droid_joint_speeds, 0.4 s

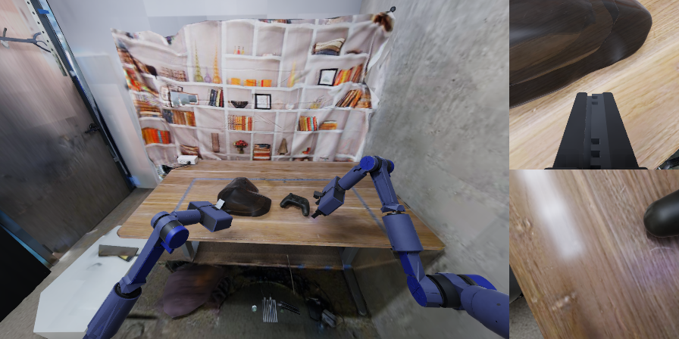R joints -36 78 86 -81 36 109 -50, 648 -263 129, 18 37 -91, 89 -46 -1, 82. L joints 43 98 -59 -94 -14 73 -2, 617 118 139, 65 -49 -58, -60 -80 1, 0. Base. Camera 129 -1 661, 84 1 -54, 1 -100 -1

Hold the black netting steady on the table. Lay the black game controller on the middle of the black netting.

[0.00, 0.00, 0.00, 0.00, 0.00, 0.00, 0.00, 0.00, 0.00, 0.00, 0.00, 0.00, 0.00, 0.00, 0.00, 1.00, 0.047, 0.008, 0.000]
